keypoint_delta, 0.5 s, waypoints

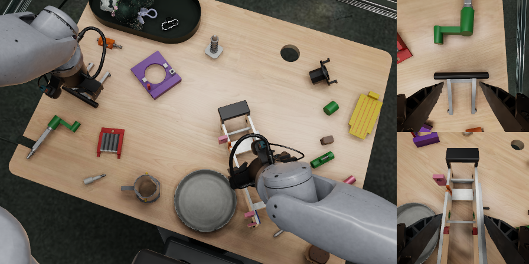R 121 883 191, -11 91 41, 96 -2 29, 74. L -277 923 390, 0 100 0, -85 0 52, 71. Camera 937, 0 96 29, 100 0 0

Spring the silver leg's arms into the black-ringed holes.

R500504501539500511461502488 L500500500549500471453500530
